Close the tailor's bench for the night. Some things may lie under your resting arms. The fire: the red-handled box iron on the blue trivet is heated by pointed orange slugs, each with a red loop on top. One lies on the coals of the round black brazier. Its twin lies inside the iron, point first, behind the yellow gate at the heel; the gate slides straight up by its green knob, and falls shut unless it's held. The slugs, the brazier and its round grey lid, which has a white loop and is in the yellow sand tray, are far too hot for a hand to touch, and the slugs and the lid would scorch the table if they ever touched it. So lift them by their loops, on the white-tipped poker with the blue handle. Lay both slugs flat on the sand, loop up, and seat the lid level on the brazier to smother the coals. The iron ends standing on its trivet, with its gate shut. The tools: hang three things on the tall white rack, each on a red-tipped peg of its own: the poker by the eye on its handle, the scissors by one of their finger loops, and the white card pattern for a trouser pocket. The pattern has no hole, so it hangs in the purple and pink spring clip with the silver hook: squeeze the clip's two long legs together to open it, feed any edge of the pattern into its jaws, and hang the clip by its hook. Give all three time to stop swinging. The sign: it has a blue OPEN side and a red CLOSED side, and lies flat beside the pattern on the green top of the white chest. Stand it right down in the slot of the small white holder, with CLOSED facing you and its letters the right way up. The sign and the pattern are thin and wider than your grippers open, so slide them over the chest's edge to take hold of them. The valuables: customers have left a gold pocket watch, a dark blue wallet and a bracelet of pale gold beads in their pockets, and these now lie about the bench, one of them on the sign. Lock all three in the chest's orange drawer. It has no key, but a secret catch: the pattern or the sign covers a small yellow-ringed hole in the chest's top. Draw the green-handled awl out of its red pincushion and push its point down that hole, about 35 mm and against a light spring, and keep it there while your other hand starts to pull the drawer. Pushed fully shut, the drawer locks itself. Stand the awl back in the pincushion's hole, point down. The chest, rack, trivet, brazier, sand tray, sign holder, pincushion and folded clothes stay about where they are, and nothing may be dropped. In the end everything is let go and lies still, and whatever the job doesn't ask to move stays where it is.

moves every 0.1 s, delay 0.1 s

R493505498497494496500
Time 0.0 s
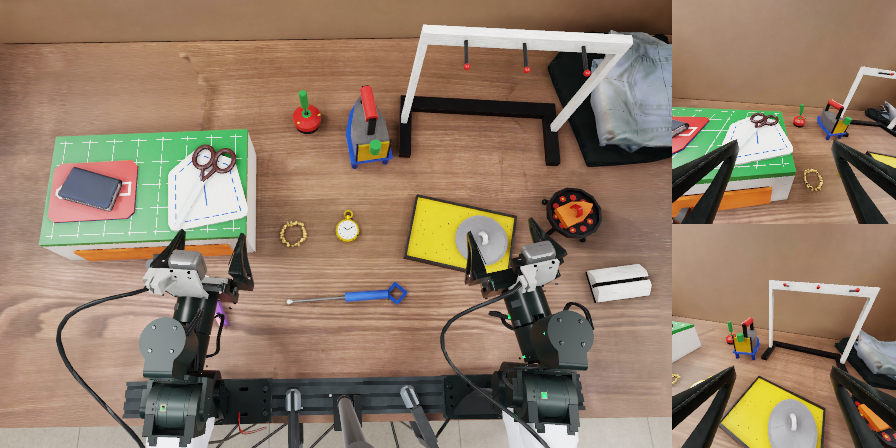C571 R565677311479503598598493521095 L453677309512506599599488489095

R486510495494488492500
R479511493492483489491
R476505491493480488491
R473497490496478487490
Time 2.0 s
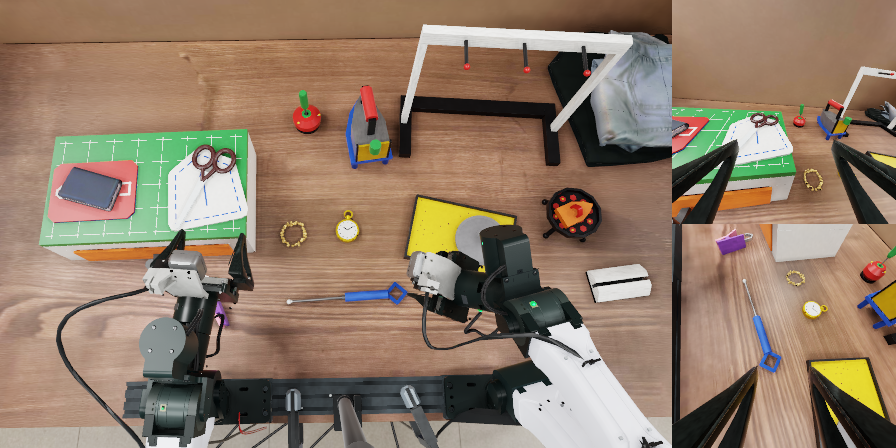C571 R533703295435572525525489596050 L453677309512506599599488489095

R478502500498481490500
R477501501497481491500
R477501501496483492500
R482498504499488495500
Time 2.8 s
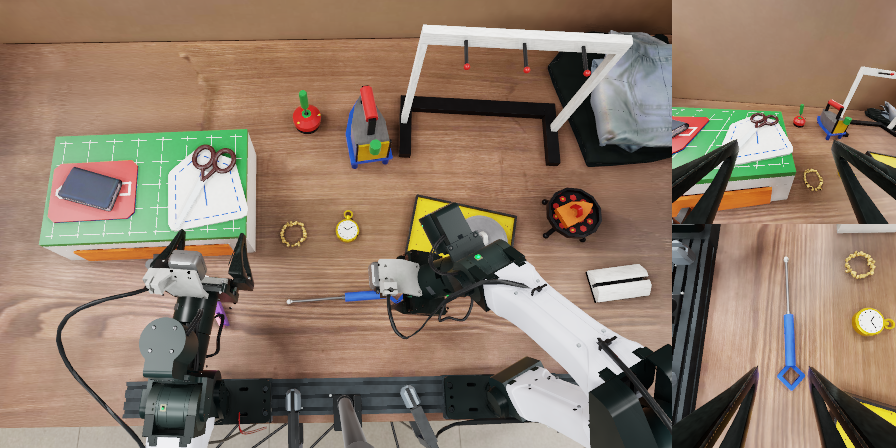C571 R524710290446584495495503600049 L453677309512506599599488489095

R488501507503498501500
R488501506502498501500
R489502505
R490504505501499500500
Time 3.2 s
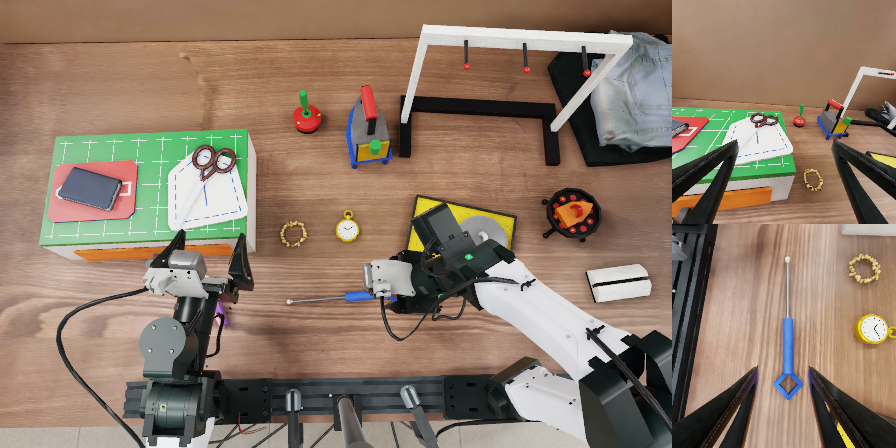C571 R522712291446584495492501600049 L453677309512506599599488489095

R491502504
R493500503
R494498504
R494498504
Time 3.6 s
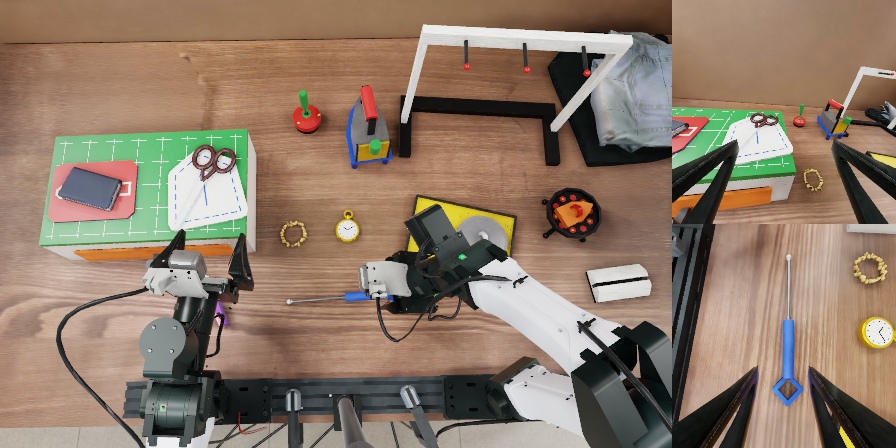C571 R521713291447585494491501600049 L453677309512506599599488489095

R494498504
R494498504
R495497503
R496497504
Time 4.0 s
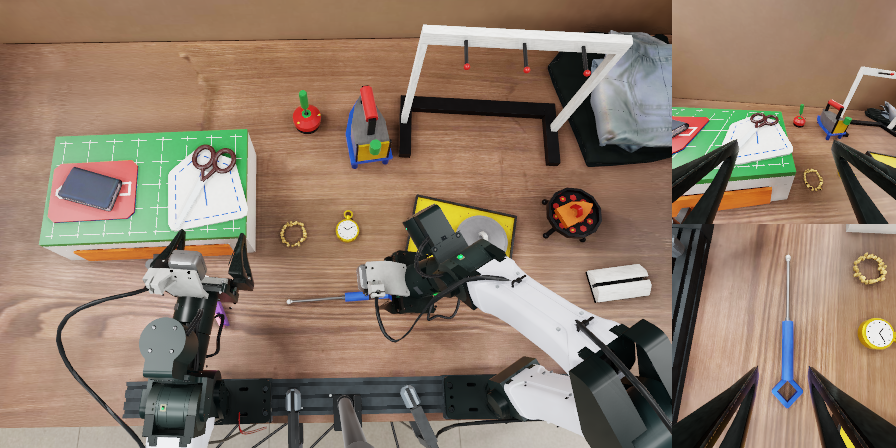C571 R520713291447585494491501600049 L453677309512506599599488489095

R497496504
R497496504
R498497503
R499498502
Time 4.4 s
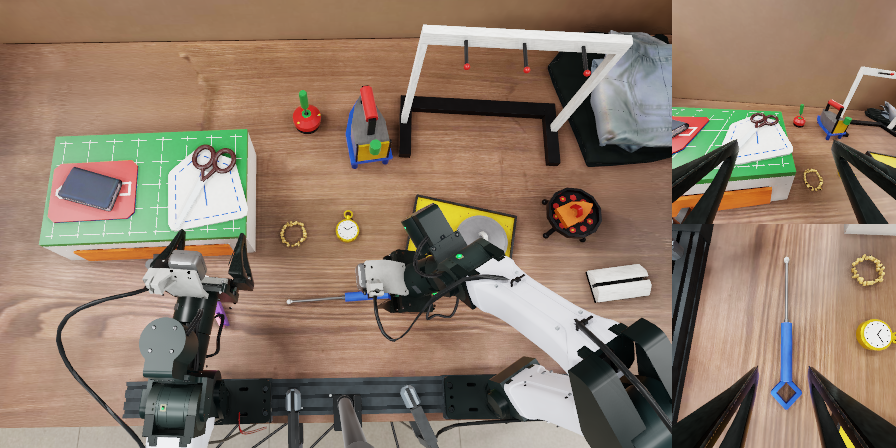C571 R520713292447585495492501600049 L453677309512506599599488489095

hold
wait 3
R495508500
R492515501
R494518497499500500500
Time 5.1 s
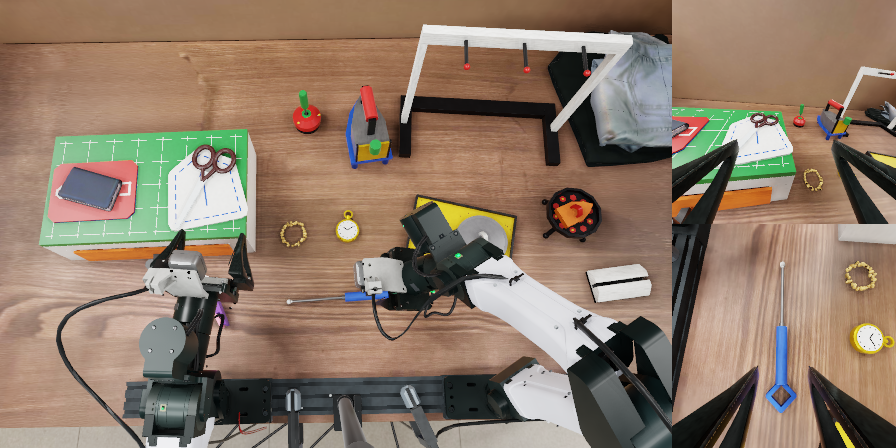C571 R518713293445584497491498600049 L453677309512506599599488489095

R498520493497501499495
R501521491496501498495
R503523488495502497500
R504521488495502497500
